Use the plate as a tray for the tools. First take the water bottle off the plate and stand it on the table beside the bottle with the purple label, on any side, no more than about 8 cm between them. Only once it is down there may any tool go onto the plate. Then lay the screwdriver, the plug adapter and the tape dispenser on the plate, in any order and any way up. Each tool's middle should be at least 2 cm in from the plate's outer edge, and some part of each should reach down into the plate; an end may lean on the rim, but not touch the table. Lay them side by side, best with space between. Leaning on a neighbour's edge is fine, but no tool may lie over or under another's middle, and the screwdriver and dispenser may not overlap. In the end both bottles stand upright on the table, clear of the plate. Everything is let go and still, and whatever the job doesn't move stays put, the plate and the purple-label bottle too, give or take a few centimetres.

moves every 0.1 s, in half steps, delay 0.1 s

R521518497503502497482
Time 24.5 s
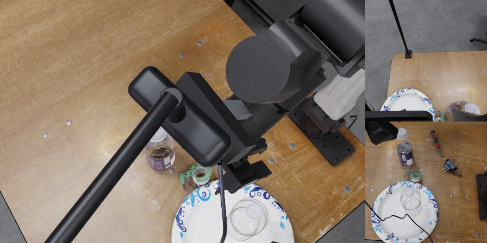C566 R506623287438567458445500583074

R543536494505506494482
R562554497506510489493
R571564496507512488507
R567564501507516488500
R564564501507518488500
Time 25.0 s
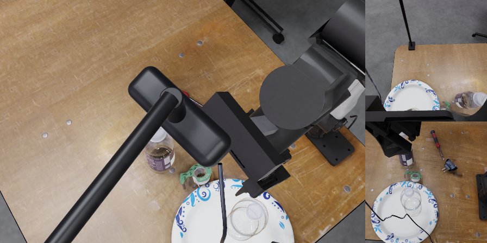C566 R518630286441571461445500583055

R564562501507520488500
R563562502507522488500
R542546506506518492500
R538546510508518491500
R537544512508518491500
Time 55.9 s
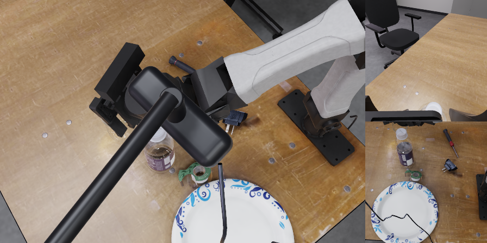C566 R465659332418536544546496589066

R571448517486508483500
R571486543480510474500
R572522557478508464500
R570546566476506460500
R567550560473504460500
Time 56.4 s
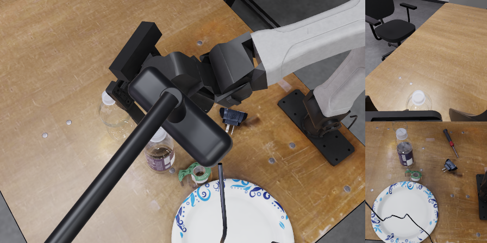C566 R476657339427551545550495586066

R565544550471502463500
R563540546468502466500
R561538545468500466500
R560538544468500466500
R558540543468500466500
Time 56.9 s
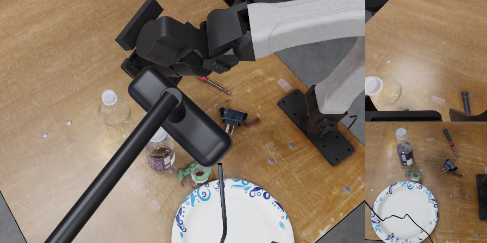C566 R486668352444573539554496584066

R555542543471498466500
R553546543470496465500
R553546543470496465500
R551544542471496466500
R551540542473496467500
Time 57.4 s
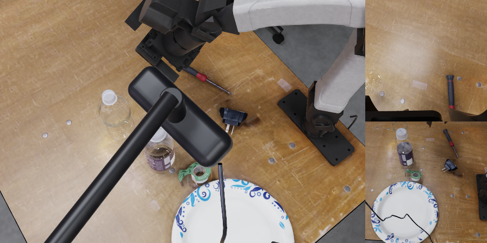C566 R496678363462588529556497582066

R535522524479496478500
R531518523480496481500
R526514522481496482500
R525516526481498482500
R522510521485500487500
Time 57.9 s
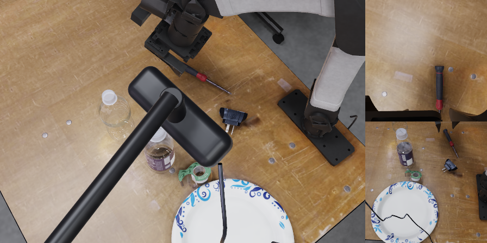C566 R502686370477596518556497583066

R518508512488500490500
R511504509488500493500
R507506511488500493500
R507506514489502494500
R507504511492502494500
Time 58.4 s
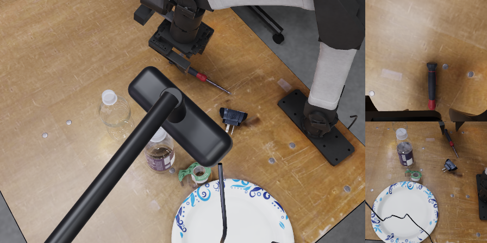C566 R506691373486598512556498583066

R505502509491502495500
R502502510491502495500
R503502513491502495500
R502496510494502498500
R501492506
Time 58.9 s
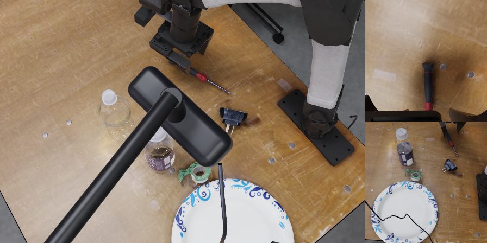C566 R507694374491599509556498583066

R499488504
R499488504
R499488504
R499488504
R497488503
R499492502
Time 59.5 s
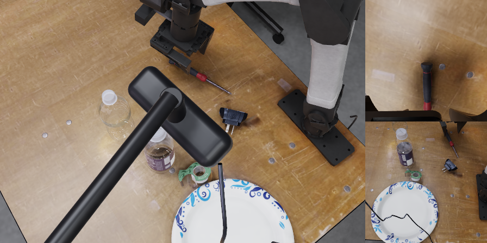C566 R507693375490599508557499582066

R500496497
hold
hold
hold
hold
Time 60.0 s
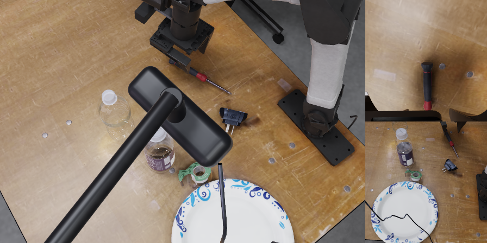C566 R507692375490599507557499582066

R499520502500500500480
R497536503500500500480
R497548503500500500491
R499554502500500500509
R497550503
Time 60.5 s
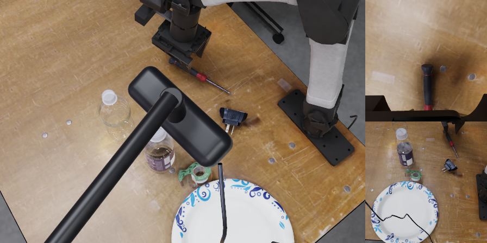C566 R507696375491599507557499582046

R495542503
R493536505
R495534503
R497532503
R497534503
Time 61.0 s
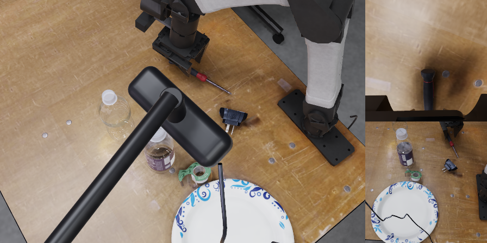C566 R506701375490599508557500582046

R500530503
R502526501
R503520500
R504516498
R504516498
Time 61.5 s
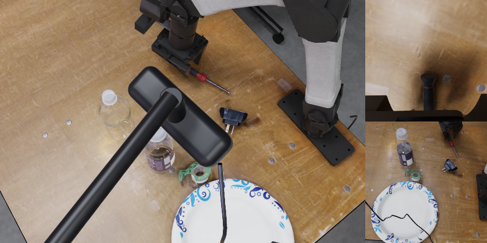C566 R505703376489599508557500582046

R505516497
R504512498
R503508500
hold
hold
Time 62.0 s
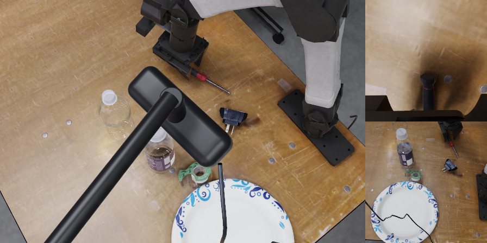C566 R506705376490599508557500582046

hold
hold
R501500498498500499460
R501500498498500499460
R501498498498500499468
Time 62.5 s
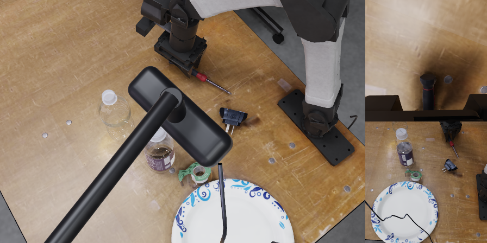C566 R506705375489599507556500583014

R502498501501500498486
R502498501501500498486
R502498501501500498486
R504474485
R508452471
R518436450500504500490
R519422438502508501490
R524426427503512505490
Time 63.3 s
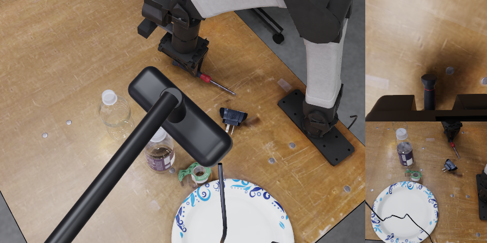C566 R508700371491599506556500583014

R533444421503516503490
R546468416501520498490
R546478416501522498490
R542484418503522500490
R538484420503522503490
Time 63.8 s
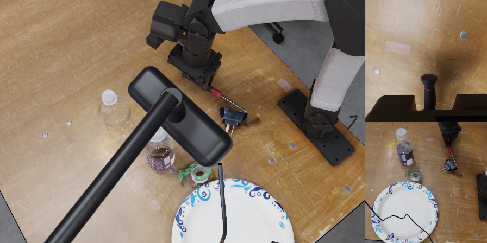C566 R515694355493600506561499579014

R532486420505524504490
R530488419503524505490
R527488416503524505490
R524488417503526505490
R522488417503526505490
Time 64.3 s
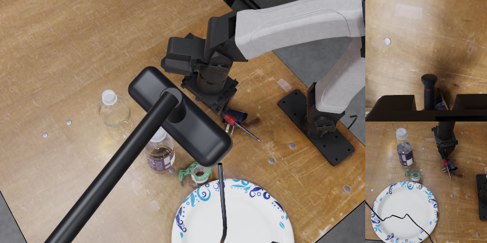C566 R522693338494599508567498574014

R519490417503526505490
R517492416503528505490
R514492416503528505490
R512490416503528505490
R509490417503530505490
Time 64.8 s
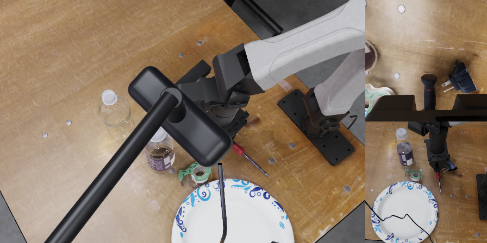C566 R526693320495599510573497569014

R502490416502530507490
R493490414501530506490
R484488412499528507490
R481488412499528507490
R480488411501528508490
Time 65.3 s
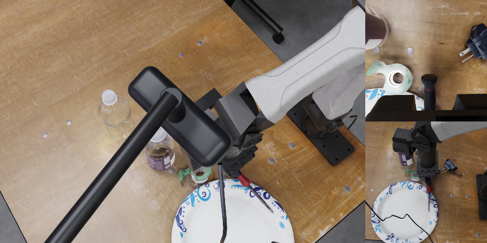C566 R527693303496599512579496561014

R480488411502526507490
R480492411501526506490
R479496413499526507490
R483496442499522507490
R487506450501520506490
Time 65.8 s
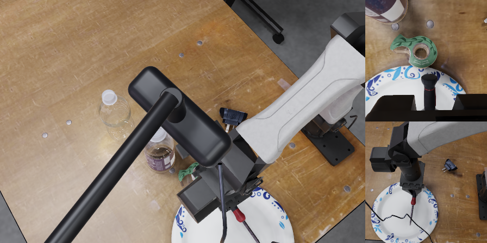C566 R524694287496599513585496552014

R488510454501516506490
R487514450499514504490
R489508457498510506490
R485508467495508509490
R484508472495506509490
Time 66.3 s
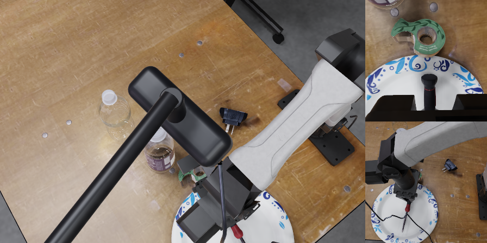C566 R523698282498599516588494547014

R486512473495504509490
R489516476496504507490
R491514477496504507490
R492514481496502507490
R494516482498502506490
